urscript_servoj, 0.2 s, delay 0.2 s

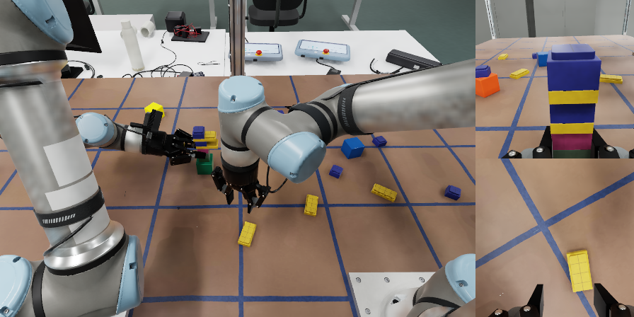R joints 129 -89 125 -127 -91 68, 248 -1 107, 0 -1 -100, -47 -88 1, 50. L joints -73 -115 -126 -74 22 139, 460 110 81, 1 -97 -26, -100 -1 -1, 32. Camera -138 6 668, 69 0 -72, -1 -100 -1
servoj([2.2576, -1.5545, 2.1843, -2.2122, -1.5876, 1.1807]) # right
rq_move(112) # right
servoj([-1.2799, -2.0155, -2.2076, -1.2882, 0.3804, 2.4182]) # left
rq_move(162) # left

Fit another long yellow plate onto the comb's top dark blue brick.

servoj([2.2705, -1.5266, 2.3190, -2.3747, -1.5876, 1.0320]) # right
rq_move(110) # right
rq_move(254) # left
